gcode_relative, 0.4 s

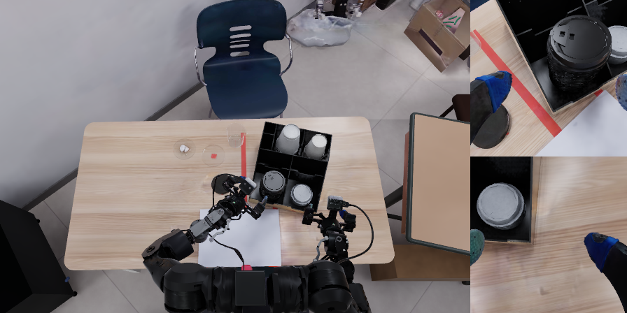R 262 -268 135, 69 -11 -72, -16 -99 0, 94. L 330 -25 159, 61 -59 -53, -70 -72 -1, 93. Camera -20 46 1293, 38 0 -92, -1 -100 0

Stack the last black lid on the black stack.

T1 G91 G1 X0.0 Y0.0 Z0.0 A0.0 B0.0 C0.0 S94.4
T2 G91 G1 X-2.7 Y6.7 Z-0.1 A-0.8 B-1.4 C-0.7 S94.4
